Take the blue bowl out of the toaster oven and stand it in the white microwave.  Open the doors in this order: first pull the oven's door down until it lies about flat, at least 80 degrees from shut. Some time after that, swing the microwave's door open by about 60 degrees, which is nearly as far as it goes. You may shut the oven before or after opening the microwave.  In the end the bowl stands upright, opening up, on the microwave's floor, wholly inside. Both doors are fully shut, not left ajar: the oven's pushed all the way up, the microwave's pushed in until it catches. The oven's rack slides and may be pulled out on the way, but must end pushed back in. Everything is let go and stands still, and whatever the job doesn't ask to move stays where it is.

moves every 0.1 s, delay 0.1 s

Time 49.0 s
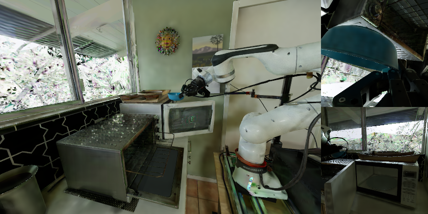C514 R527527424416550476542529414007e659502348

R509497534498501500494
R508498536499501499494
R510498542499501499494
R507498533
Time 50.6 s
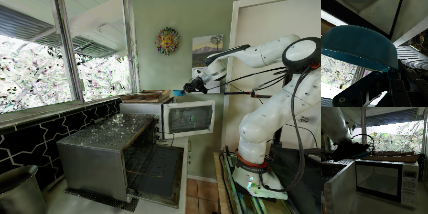C514 R538527469414550488530529409007e643487368

R501499535499500500494
R499498537499500500494e477490530
R500497542499501501494e474490533
R498496533
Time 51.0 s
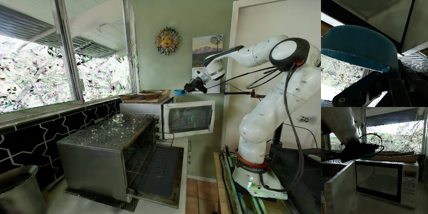C514 R541527481415551490528529408007e638484374

R498499536498500502494
R497500539498501503494
R498501540498501503494
R496509540498502503494
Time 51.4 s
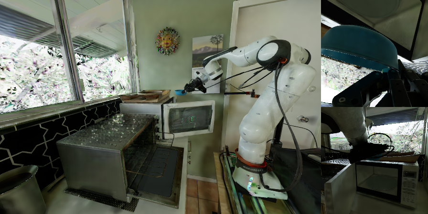C514 R544529492415552493526529408007e632482382

R494518538498502503494
R491516529498501503494
R489524520498500503494
R488530514498500503494
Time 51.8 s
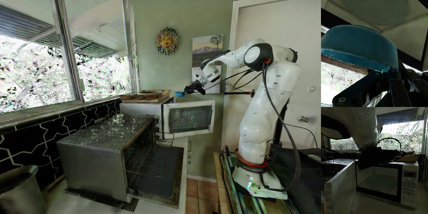C514 R546535503415552495522528407007e625481389

R488531510499501504494
R487536505499501504494
R487540501499502504494
R487544499499502504494
